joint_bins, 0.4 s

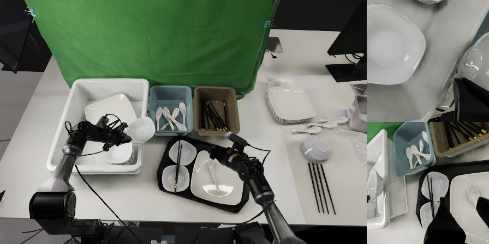R joints 16 60 -49 14 41 34, 277 -179 226, 59 34 -73, -15 -85 -51, 50. L joints 3 85 -67 -38 60 -22, 342 189 193, 33 -52 -79, 50 -62 61, 3. Camera -115 -37 1039, 55 -1 -84, 3 -100 3

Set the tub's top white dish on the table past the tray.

136 163 99 141 138 144 107 95 134 116 141 118 96 0
